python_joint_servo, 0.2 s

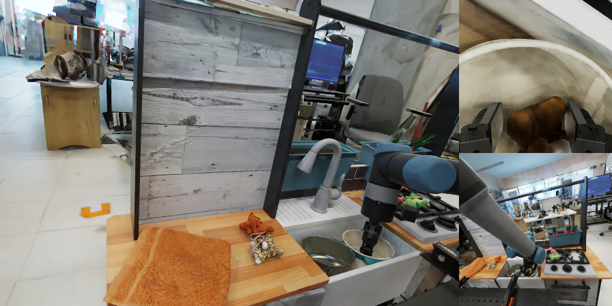R joints -204 -25 88 -137 -87 124, 603 -107 51, -23 15 -96, -49 83 25, 45. Camera 266 489 490, 85 -39 -35, -36 -92 15
arm.servo_j([-3.554, -0.443, 1.533, -2.385, -1.524, 2.173])
arm.gripper.move(0.045)

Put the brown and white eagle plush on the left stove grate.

arm.servo_j([-3.555, -0.441, 1.528, -2.383, -1.524, 2.172])
arm.gripper.move(0.015)
